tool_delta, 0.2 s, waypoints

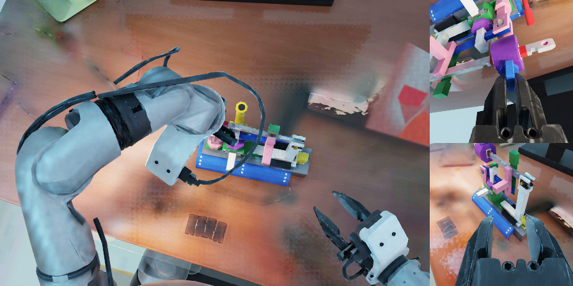R 166 777 88, -59 34 73, 78 0 62, 33. L -1 775 224, 17 95 24, -84 1 55, 8. Camera 961, 0 97 23, 100 0 0

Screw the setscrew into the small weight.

R500500499500499501501 L501499500500500500497
